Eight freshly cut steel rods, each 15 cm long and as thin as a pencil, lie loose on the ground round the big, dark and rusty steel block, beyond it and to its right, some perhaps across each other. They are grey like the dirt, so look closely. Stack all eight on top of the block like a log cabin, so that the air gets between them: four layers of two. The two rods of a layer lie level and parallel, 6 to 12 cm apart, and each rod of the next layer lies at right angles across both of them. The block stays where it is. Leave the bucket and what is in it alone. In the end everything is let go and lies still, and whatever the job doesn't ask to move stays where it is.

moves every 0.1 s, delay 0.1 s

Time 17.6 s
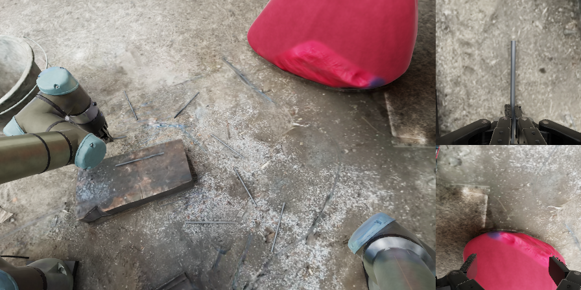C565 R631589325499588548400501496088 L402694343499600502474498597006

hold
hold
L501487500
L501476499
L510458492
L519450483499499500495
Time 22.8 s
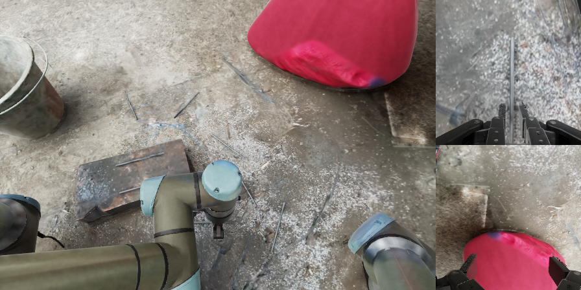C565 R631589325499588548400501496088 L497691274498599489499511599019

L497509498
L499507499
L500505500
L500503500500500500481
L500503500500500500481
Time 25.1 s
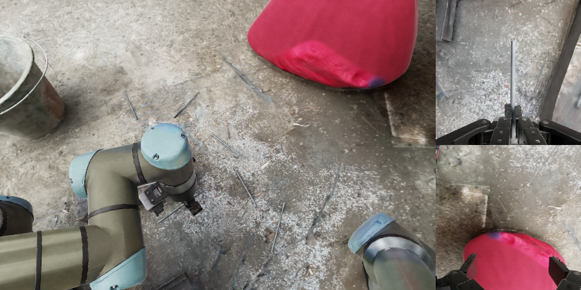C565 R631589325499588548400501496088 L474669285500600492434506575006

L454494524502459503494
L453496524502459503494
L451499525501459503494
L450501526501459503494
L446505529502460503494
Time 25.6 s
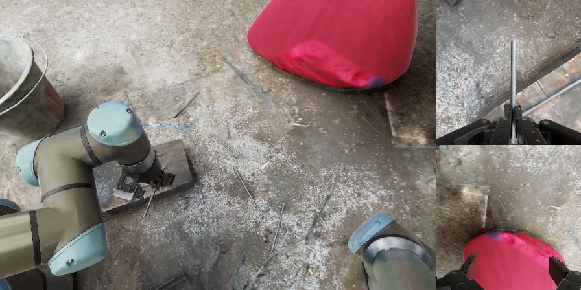C565 R631589325499588548400501496088 L453666296500600495402501518006

L443508530502462503494
L448512527502471502494
L457514523501479501494
L475517513500490501494
L487518506500496501494
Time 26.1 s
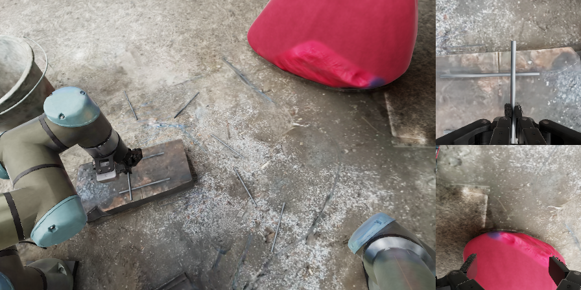C565 R631589325499588548400501496088 L430671308499600497404498471006

L497515500
L498510500
L499505500
L499503500
hold
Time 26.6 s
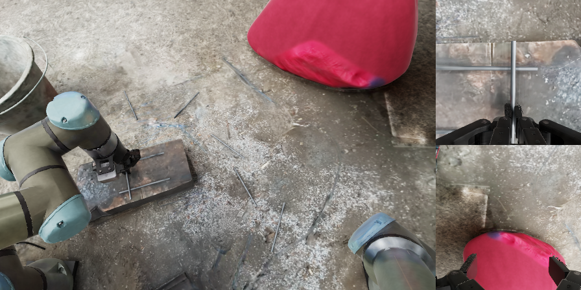C565 R631589325499588548400501496088 L428675308498600497405497469006

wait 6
L499502501
L498503501
L499503500500500500514
L500501500500500500513
L500490504500500500527
L499480507500500500519
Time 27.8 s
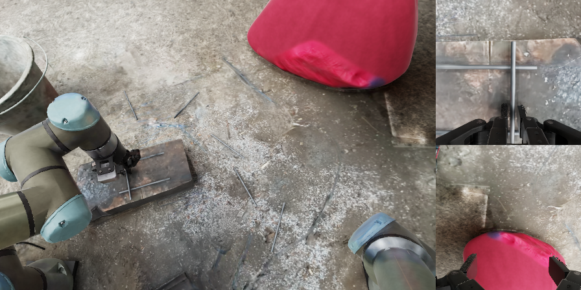C565 R631589325499588548400501496088 L428676308498600497405497469017

L495477529500499499514
L490483548500498499500
L486491566500496499500
L486495568500496500500
L486499571500495500500
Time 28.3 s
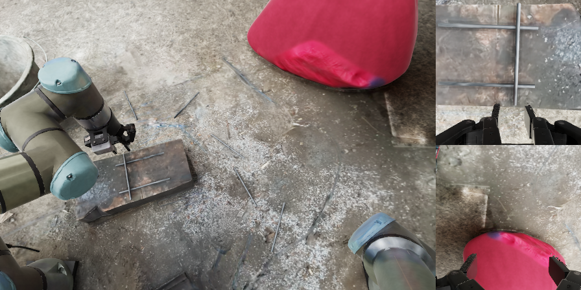C565 R631589325499588548400501496088 L424669327499600497406498466033

L486501570500495500500
L485505571500494499500
L485507571499494499500
L485511570499494499500
L486514569500495500500
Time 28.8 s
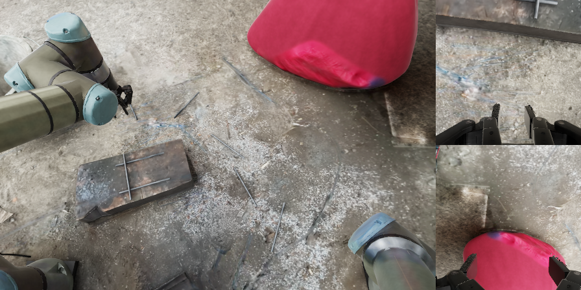C565 R631589325499588548400501496088 L417671359500600496409498458033

L487520562500496500500
L488523556500497500500
L491526541
L494527530
L498522515
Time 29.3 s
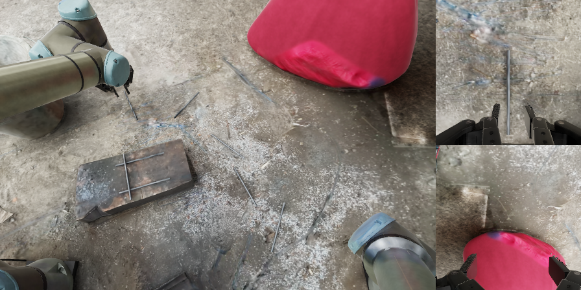C565 R631589325499588548400501496088 L411681384500600496411498453033

L499516508
L501508502
L500504501
hold
hold
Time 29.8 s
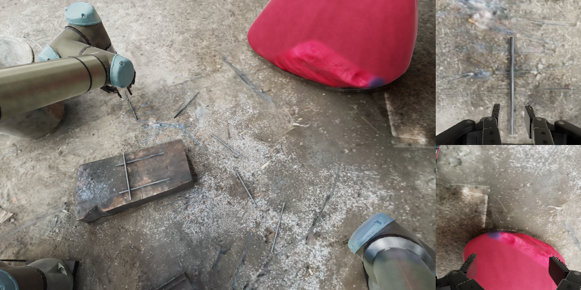C565 R631589325499588548400501496088 L410686387500600496411499453033

hold
L502507497500499500486
L503513494500499500486
L504517492500499500486
L504516493
L503513495
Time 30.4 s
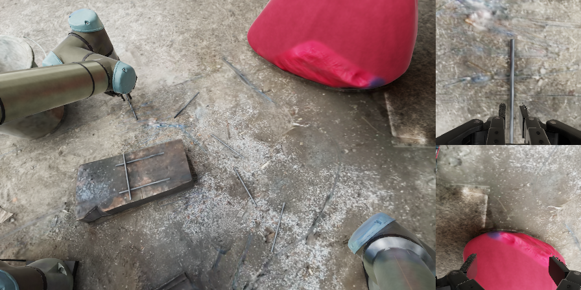C565 R631589325499588548400501496088 L411691385500600496412499453019

L502510497
L502507499
L502505499
L501503499500500499481
L501502499500500499481
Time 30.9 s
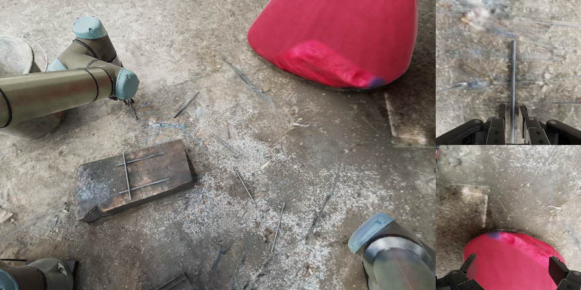C565 R631589325499588548400501496088 L412694385500600496412499452019

L500501500500500500481
L500501500500500500495
L500501500500500500495
L500501500500500500495
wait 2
L500489499
L501478499
L507458489500501500495
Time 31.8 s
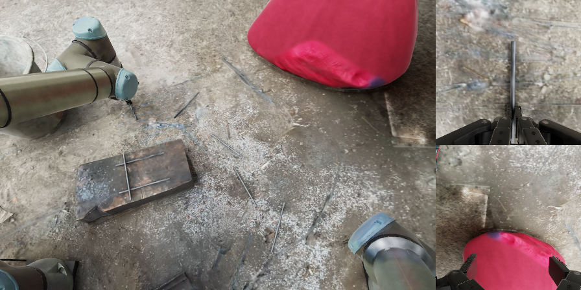C565 R631589325499588548400501496088 L411693384501600496412499452006

L514449479501503500495
L523449460501504500495
L528459449500504501495
L533469440500505501495
L534475438500505500495
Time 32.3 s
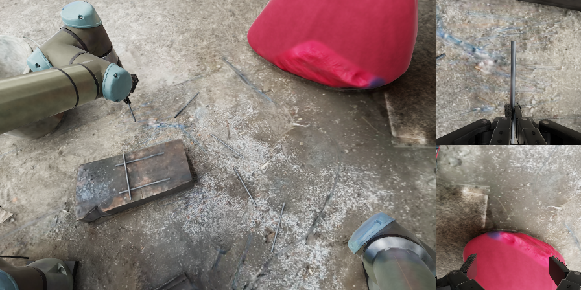C565 R631589325499588548400501496088 L420674369500600496410498457006

L534484436500506500495
L535487435500505500495
L535493435500506501495
L535496435501505500495
L534503438501505500495
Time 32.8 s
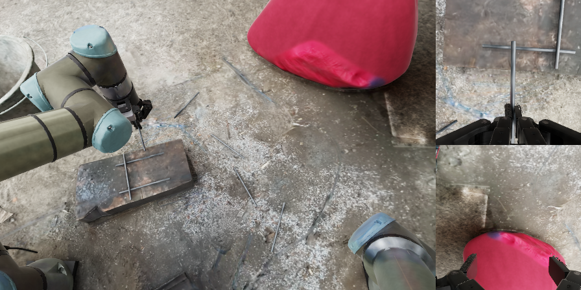C565 R631589325499588548400501496088 L436668340499600496406498465006

L533506440501504500495
L526513452
L520516462
L511518480
L506516490
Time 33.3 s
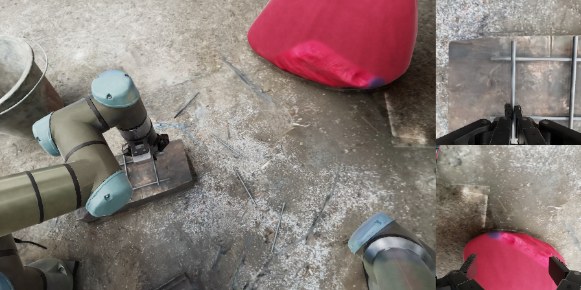C565 R631589325499588548400501496088 L448673317498600497405497469006

L501512499
L500509499
L500504499
L500502499
hold
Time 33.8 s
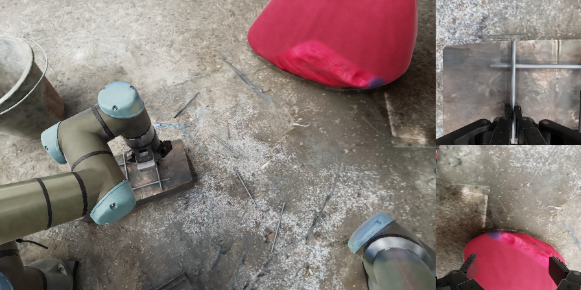C565 R631589325499588548400501496088 L449677316498600497405498469006

hold
L501499500500500500514
L500499500500500500514
L504489502500500500528
L508478505500500500519
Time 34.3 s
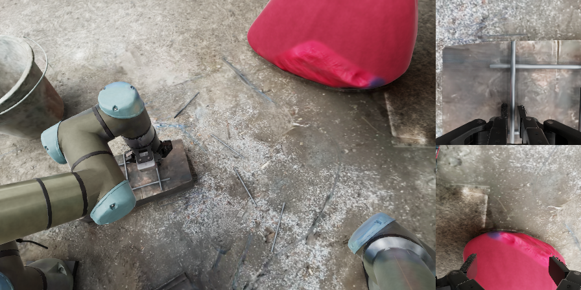C565 R631589325499588548400501496088 L449677316498600497405497469017

L530476517500494498514
L549483527501488497500
L565495535502481496500
L567501536502478495500
L567511537502475495500
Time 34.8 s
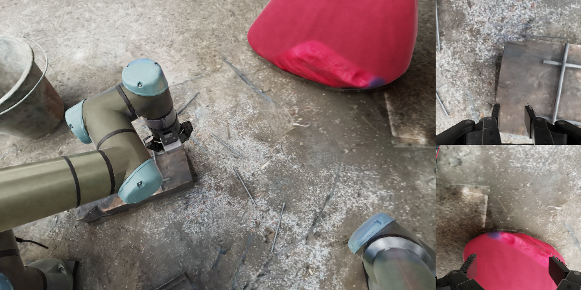C565 R631589325499588548400501496088 L467670326503600498411502454033

L567516537502475494500
L561527533503478496500
L554533530502481496500
L538538520501487498500
L525537514501491498500
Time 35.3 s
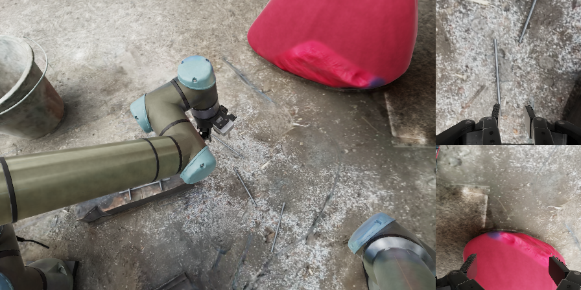C565 R631589325499588548400501496088 L495680341510599504433510426033

L511529506501497499500
L506521504
L502510501
L500506500
hold
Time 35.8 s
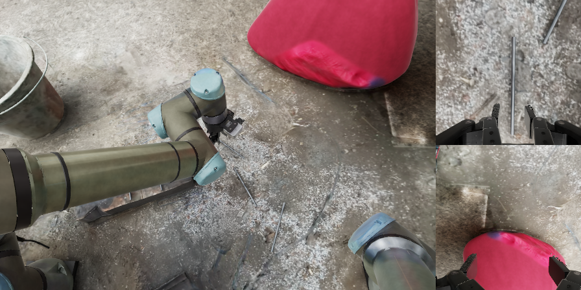C565 R631589325499588548400501496088 L500691344511599506437511423033

hold
L502507498498500502486
L505513496496500503486
L508516496495500503486
L508515496496500502500
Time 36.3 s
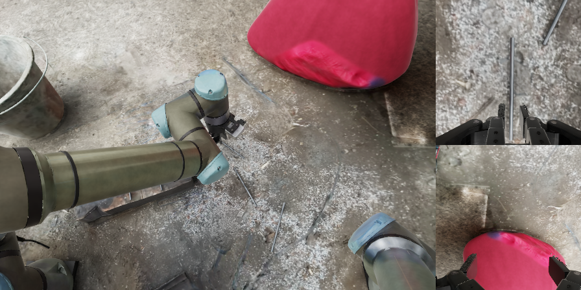C565 R631589325499588548400501496088 L501694343509600503437507423020

L506512497497500502500
L503510498
L502506500
L501505500
L501503500500500500481
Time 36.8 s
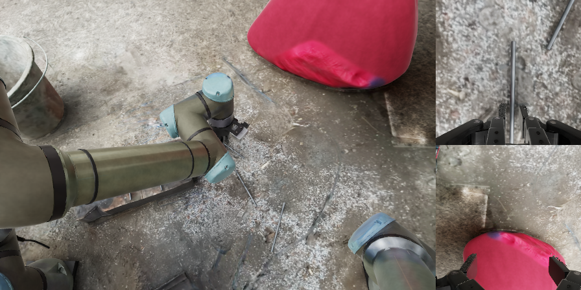C565 R631589325499588548400501496088 L502698342506600499437503423019

L501502500500500500481
L500501500500500500481
L500501500500500500494
L500501500500500500495
L500501500500500500495
hold
L499489500
L498478500
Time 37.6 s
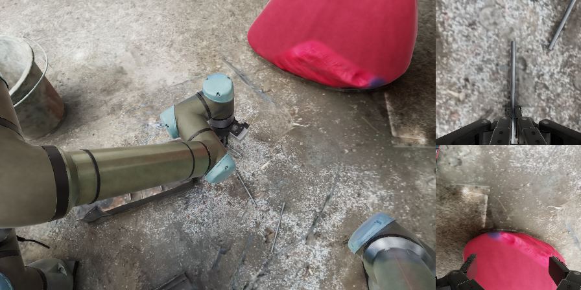C565 R631589325499588548400501496088 L503699342507600499437504423006

L491456497499494501495
L485444496499488501495
L468441490499480501495
L455447486500477502495
L441460481499473503495
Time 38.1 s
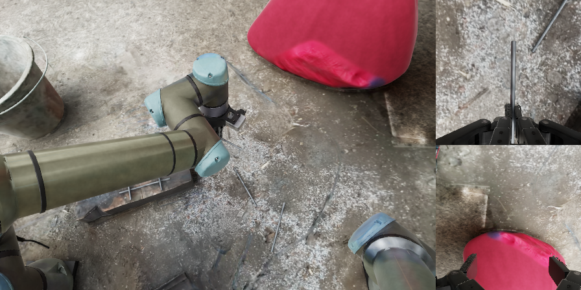C565 R631589325499588548400501496088 L495679339505600499450501413006

L437467480499471503495
L432479479498469503495
L431484478499469503495
L430493478499470503495
L429496477499472502495
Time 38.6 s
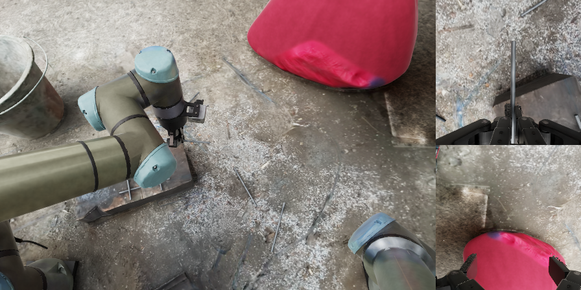C565 R631589325499588548400501496088 L465667329501600498495498400006

L432502478499476502495
L435505478499479502495
L448511483499486501495
L458513487500490501495
L477515493500496500495
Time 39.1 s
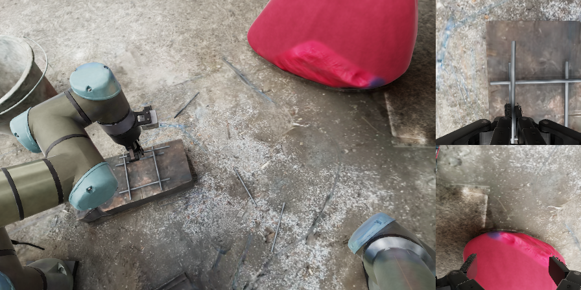C565 R631589325499588548400501496088 L437670319498600496528496404006

L489515496
L498512500
L499509499
L500504500
hold
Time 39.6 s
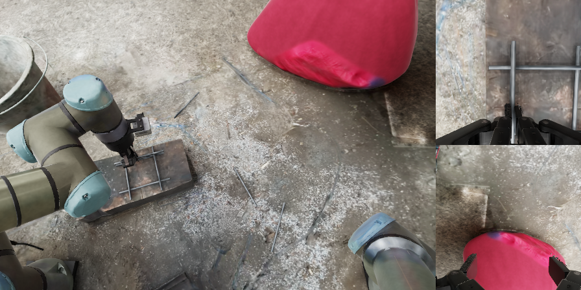C565 R631589325499588548400501496088 L433675318499600496531497405006

hold
hold
hold
L500499500500500500514
L499499500500500500514
L501489504500500500528
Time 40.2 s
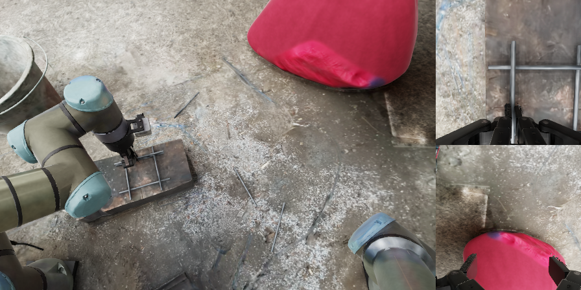C565 R631589325499588548400501496088 L433676318499600496531497405006

L503478507500499500519
L515474528501495500514
L524478544501490501500
L532487561502484501500
L533491563502481502500
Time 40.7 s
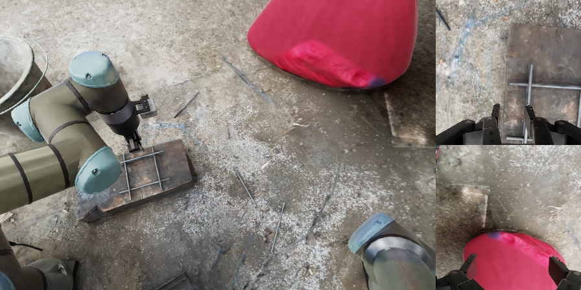C565 R631589325499588548400501496088 L438667329498600497538498408033

L534499566502478502500
L535503566502477502500
L534512565502477502500
L533518564502478502500
L529529556501481502500
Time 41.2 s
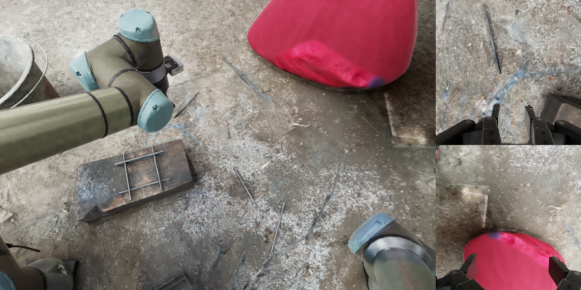C565 R631589325499588548400501496088 L453667356497600499565501424033

L525536548501484501500
L516539532501489501500
L510538521501493501500
L503529509500497501500
L502521505
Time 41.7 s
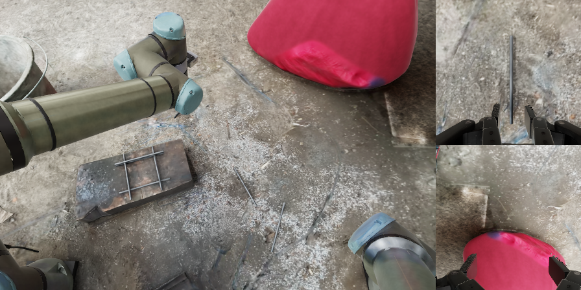C565 R631589325499588548400501496088 L463684375495600499581504441033

L500509501
L500505500
hold
hold
hold
L501507503500500500486
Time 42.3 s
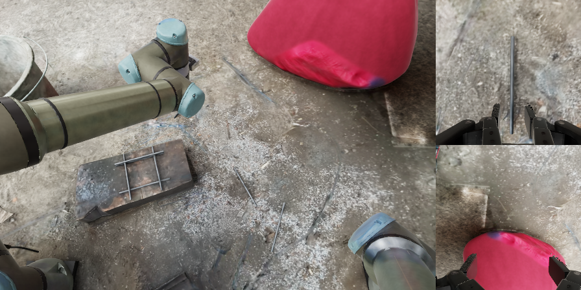C565 R631589325499588548400501496088 L463688376494600499581504442033

L503513505501500499486
L504517507501500499486
L504516506
L502513504
L502509503
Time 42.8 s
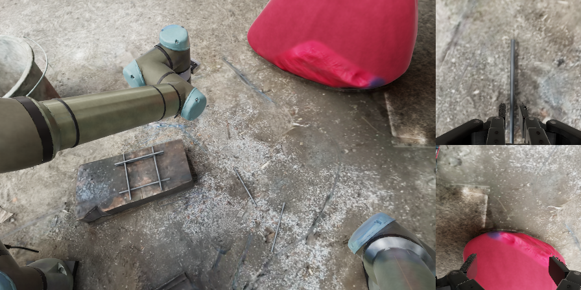C565 R631589325499588548400501496088 L464694378495600500581504442019

L501505502
L500504502
L500502501500500500481
L500502501500500500481
L500501501500500500481
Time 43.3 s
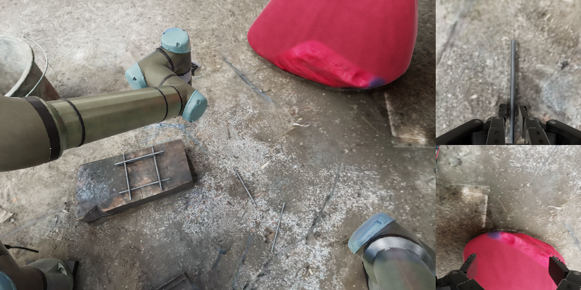C565 R631589325499588548400501496088 L465696379495600500581504442012

L500500501500500500494
L500500501500500500494
L500500501500500500494
L500489500
L501478500
L498459490500504499494
L495448481500507499494
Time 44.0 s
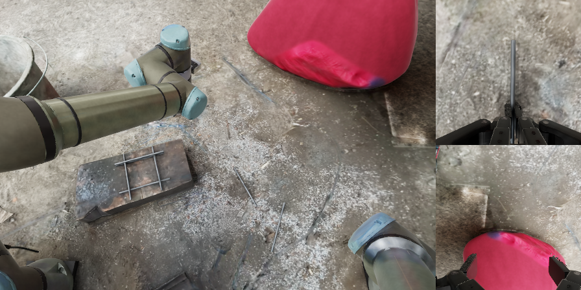C565 R631589325499588548400501496088 L464692378495600500581504442006

L488447461499511499494
L485454451499512499494
L481464439499514499494
L481470437499515499494
L479478434499517499494
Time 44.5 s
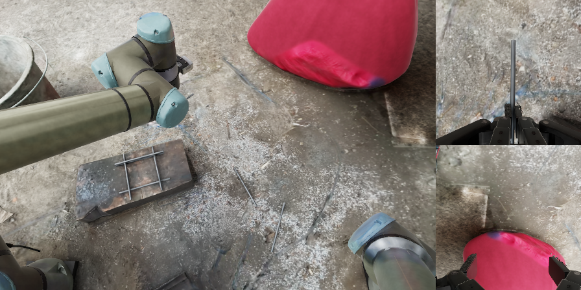C565 R631589325499588548400501496088 L458672358496600499569502428006

L480482434499517498494
L479488432499517498494
L479490432498517498494
L479495432498516499494
L479498432499515499494
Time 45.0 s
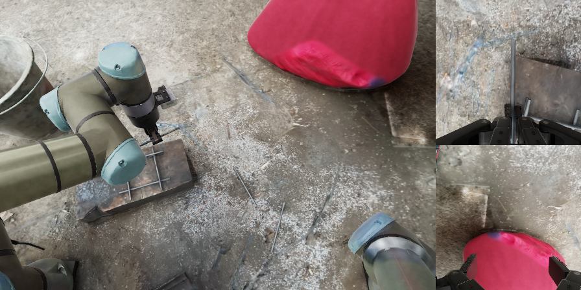C565 R631589325499588548400501496088 L449666327498600497548499412006

L480504435499512499494
L480506439499511499494
L485512452499507499494
L488516462500505499494
L494517480
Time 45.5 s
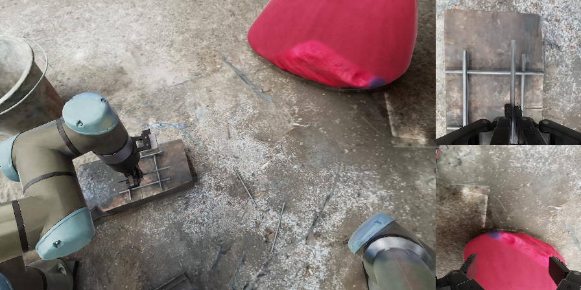C565 R631589325499588548400501496088 L440668302498600496532497405006

L497515490
L500511499
L500509499
L501504500
hold
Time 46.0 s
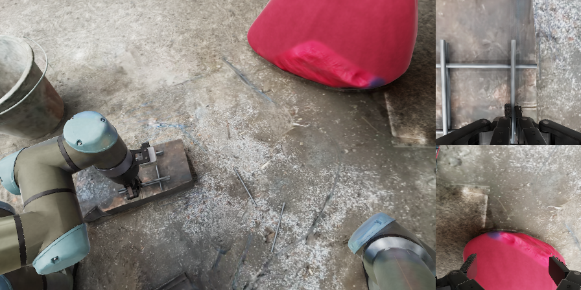C565 R631589325499588548400501496088 L439675297499600496531496405006

hold
hold
hold
L500499500500500500514
L500499500500500500513
L504489501500501500527
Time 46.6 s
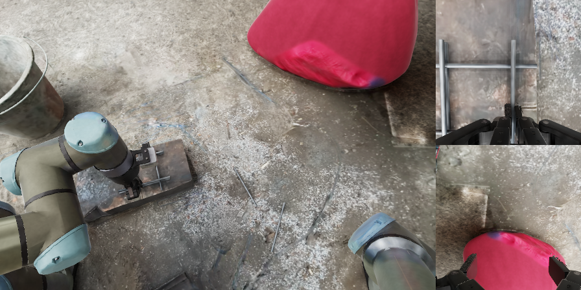C565 R631589325499588548400501496088 L439675296499600496531496405010

L509479502500501500519
L532475505501510499514
L551480508501518498500
L569488511502530497500
L572492512501535496500
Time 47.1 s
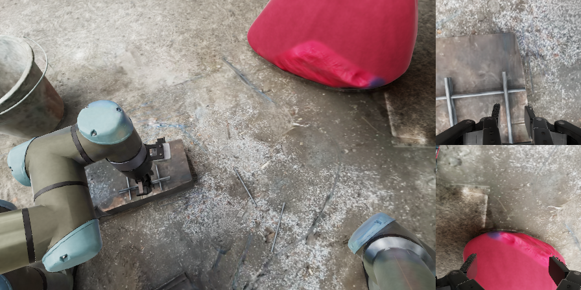C565 R631589325499588548400501496088 L452667299500600497516497401033

L572498511502539495500
L569501511502540495500
L567507510502540496500
L568510511502541496500
L568518510502540496500
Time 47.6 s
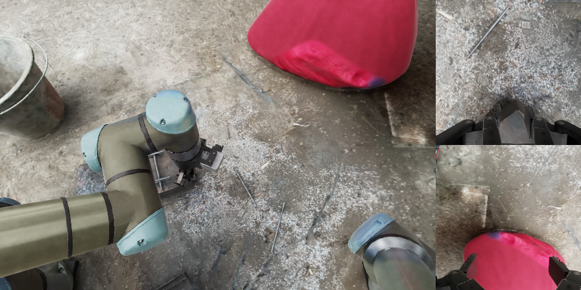C565 R631589325499588548400501496088 L485667304506600498455501411033

L568523510502540495500
L560534509501535496500
L552540508501530497500
L534543505501520498500
L523541503501513499500
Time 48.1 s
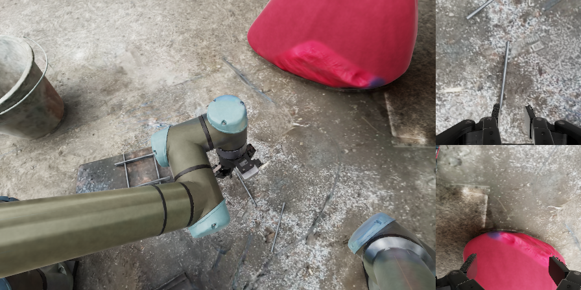C565 R631589325499588548400501496088 L512680309511599496415507448033

L509531502500506499500
L504523501
L500510500
L498506500
L498502500
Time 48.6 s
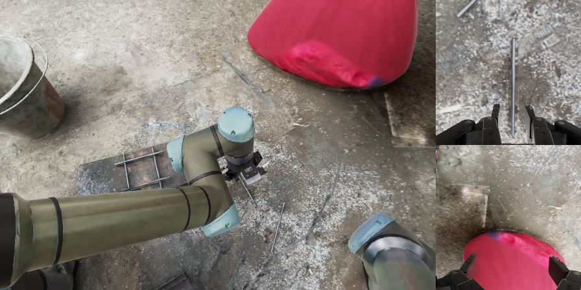C565 R631589325499588548400501496088 L516691309512599495411509456033

hold
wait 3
L502507498500499501486
L504513495500499501486
L506517493500500501486
L506516493
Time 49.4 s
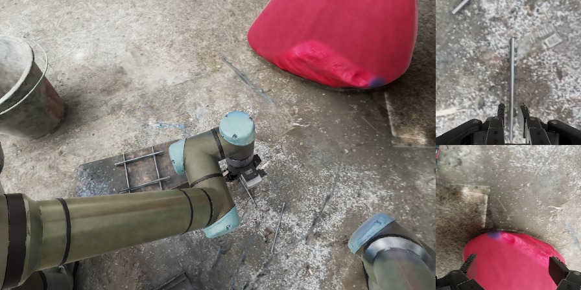C565 R631589325499588548400501496088 L517694308511599495411507455020

L503514495
L502510496
L501506498
L501505499
L501503500500500501481
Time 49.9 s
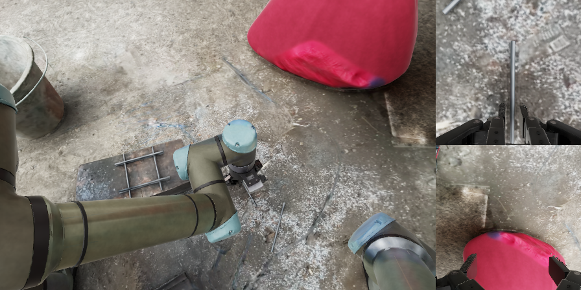C565 R631589325499588548400501496088 L518699307511599495411507455019

L501502500500500501481
L501501500500500501481
L501500499500500500494
L501500499500500500494
L501500499500500500494
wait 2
L499488500
L498477501
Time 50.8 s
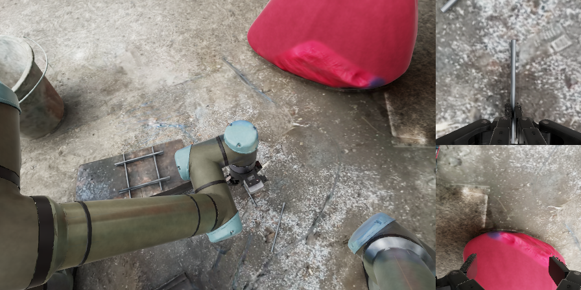C565 R631589325499588548400501496088 L518700307509599495411506455006

L490455501
L482444502500501500494
L463441502500502501494
L451448502501503502494
L437459502501504502494
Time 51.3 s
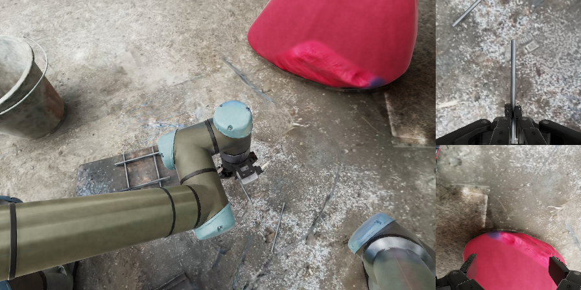C565 R631589325499588548400501496088 L509680307508600495410505457006

L433466503501504502494
L428476503500504503494
L427481503501504503494
L426488503501504503494
L425491503501504502494
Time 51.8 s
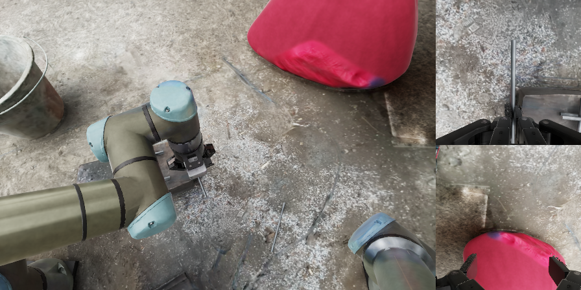C565 R631589325499588548400501496088 L477667308503600495407501463006

L425496503500503502494
L424498503501503502494
L428503503501503502494
L431506503501503502494
L443511502
